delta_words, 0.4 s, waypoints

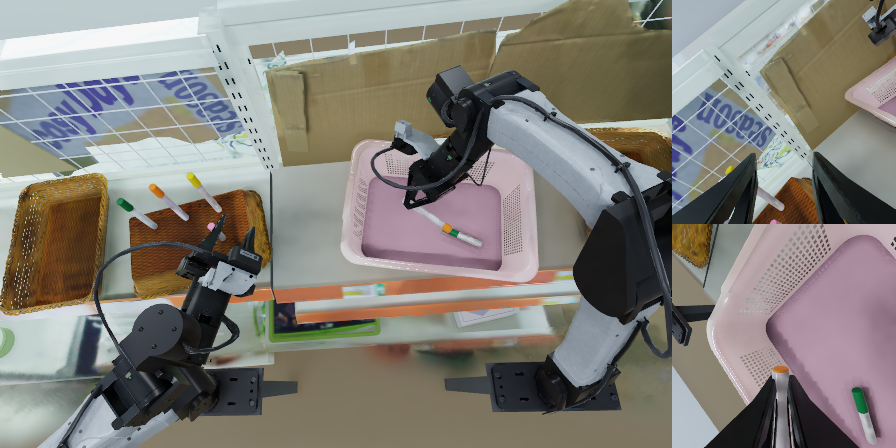R 89 633 302, -48 85 -21, 64 50 58, 11. L -191 529 214, 25 5 97, 79 57 -23, 44. Camera 760, -7 92 38, 100 7 0

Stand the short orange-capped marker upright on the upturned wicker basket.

R left 65 up 36 near 13 tipnear 15 cw 15 tipleft 6 close 11 L right 39 up 18 near 7 tipaway 6 cw 20 tipleft 12 close 4
